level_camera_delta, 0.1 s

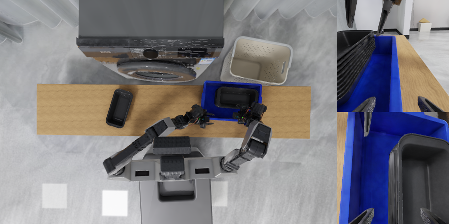R 397 1154 -4, -13 94 32, 7 -31 95, 51. L 255 1215 -61, 87 49 -5, -6 1 -100, 45. Camera 1600, -2 100 -1, 100 2 0

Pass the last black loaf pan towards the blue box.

R504450498503500499501 L477477501498498502507
